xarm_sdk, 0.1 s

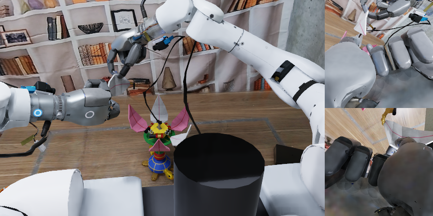R 500 138 417, -33 27 -91, -85 -50 16, 2, tips -26 -166 220, -24 -173 221, -7 -148 128, 12 -151 122, 32 -151 116. L 390 167 408, 96 -14 -24, -15 -99 -2, 21, tips -39 153 229, -40 181 229, -12 147 136, 10 150 133, 29 151 125. Camera -204 71 813, 80 -8 -59, -10 -99 0
right.set_servo_cartesian([499.7, 138.0, 417.2, 170.0, 23.1, -63.2])
right.set_gripper_position(14)
right.move_thumb(-26.4, -165.6, 220.3)
right.move_index(-24.3, -172.9, 221.2)
right.move_middle(-6.5, -147.9, 127.6)
right.move_ring(12.4, -150.9, 121.8)
right.move_little(31.7, -150.8, 115.8)
left.set_servo_cartesian([389.9, 167.1, 408.0, -174.7, -76.3, -13.6])
left.set_gripper_position(184)
left.move_thumb(-39.5, 152.5, 228.9)
left.move_index(-39.5, 180.8, 229.1)
left.move_middle(-12.4, 146.9, 136.0)
left.move_ring(10.1, 149.5, 132.6)
left.move_little(28.7, 151.4, 125.1)

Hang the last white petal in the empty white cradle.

right.set_servo_cartesian([499.5, 138.2, 416.3, 169.8, 23.0, -63.3])
right.set_gripper_position(0)
right.move_thumb(-26.9, -164.7, 220.9)
right.move_index(-24.4, -173.2, 221.3)
left.set_servo_cartesian([400.7, 164.7, 405.6, -172.5, -76.7, -14.9])
left.set_gripper_position(212)
left.move_thumb(-39.3, 152.9, 228.7)
left.move_index(-39.3, 180.3, 228.9)
left.move_ring(10.2, 149.5, 132.7)
